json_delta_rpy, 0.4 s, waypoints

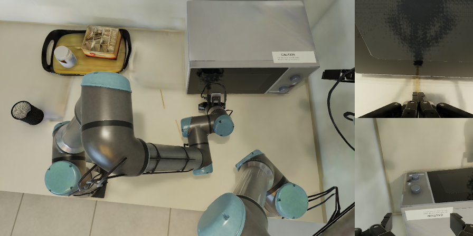R 379 -462 428, 48 0 -88, 0 100 0, 88. L 425 -126 20, 62 8 -78, 14 -99 0, 3. Camera 11 9 1012, 30 1 -95, 9 -100 1

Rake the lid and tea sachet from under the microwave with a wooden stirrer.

{"left": {"position": {"x": 17.9, "y": -5.3, "z": -2.1}, "rotation": {"roll": 0.1, "pitch": 1.3, "yaw": -10.1}, "grip": 0.00}}
